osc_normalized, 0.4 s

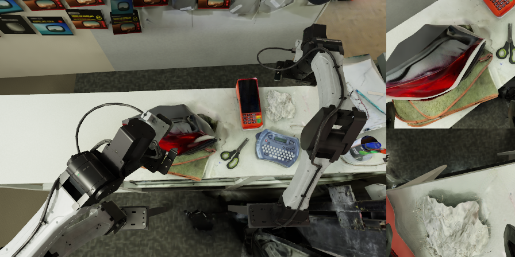R 479 -354 113, 18 -1 -98, -21 -98 -3, 97. L 207 102 282, 49 -34 -80, -57 -82 -1, 98. Camera 45 4 890, 31 1 -95, -2 -100 -1

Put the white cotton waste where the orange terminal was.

[0.016, -0.029, -0.052, 0.009, 0.050, -0.013, -0.99, 0.000, 0.000, 0.000, 0.000, 0.000, 0.000, -1.00]
